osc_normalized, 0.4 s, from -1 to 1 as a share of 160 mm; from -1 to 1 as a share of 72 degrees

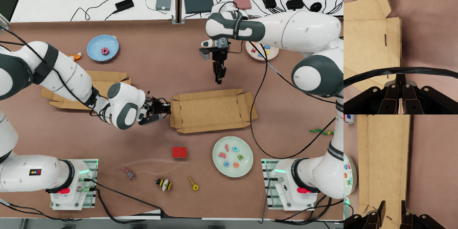R 470 -210 88, -65 -7 -76, 75 10 -65, 30. L 311 59 50, 4 -56 -83, -7 83 -56, 3. Camera -12 26 938, 33 2 -94, -1 -100 -2

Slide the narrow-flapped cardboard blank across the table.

[-0.009, 0.053, -0.056, -0.007, 0.054, -0.021, 0.32, 0.003, 0.001, 0.002, -0.003, 0.002, 0.000, 0.99]
